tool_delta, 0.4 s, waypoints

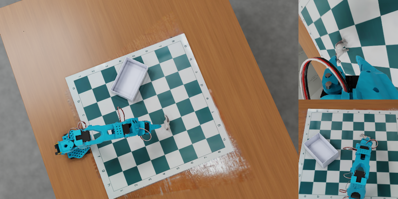R 21 1433 139, 58 80 14, -81 58 3, 38. Camera 1498, 0 99 17, 100 0 0

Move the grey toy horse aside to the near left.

R497478520490502501498
